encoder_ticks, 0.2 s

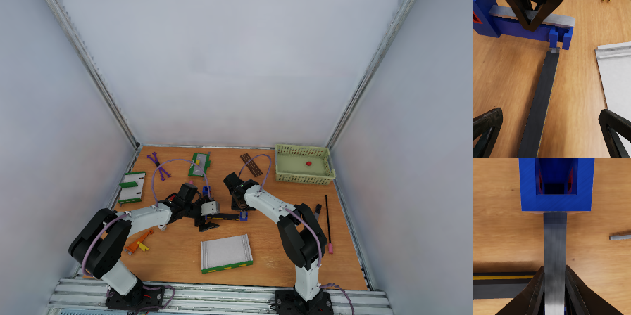R joints 37 112 82 -49 12 37, 345 -86 61, 26 -5 -96, -2 -100 4, 16. L joints -28 99 49 -5 36 41, 294 38 63, 13 -73 -66, -99 -17 -1, 92. Camera -51 -64 895, 63 2 -77, 3 -100 0
2473,3324,2979,1491,2181,2468,16,1734,3174,2600,1996,2458,2518,92

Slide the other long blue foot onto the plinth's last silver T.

2474,3312,2969,1521,2178,2470,0,1734,3174,2600,1996,2458,2518,92
